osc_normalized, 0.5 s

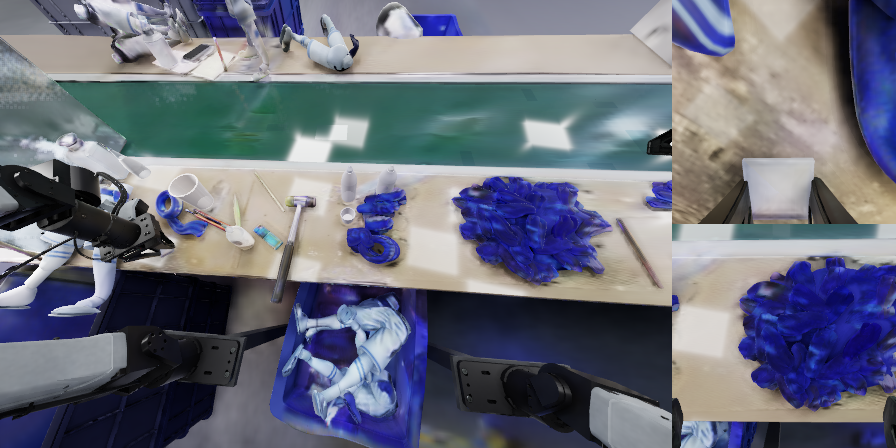R 272 -350 305, 46 1 -89, 1 -100 -1, 98. L 214 457 13, 3 2 -100, 60 -80 0, 29. Camera 100 7 450, 42 6 -91, 7 -100 -3

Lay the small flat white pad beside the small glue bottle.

[0.000, 0.000, 0.000, 0.000, 0.000, 0.000, -1.00, 0.021, 0.014, 0.422, -0.008, -0.006, -0.016, 0.46]
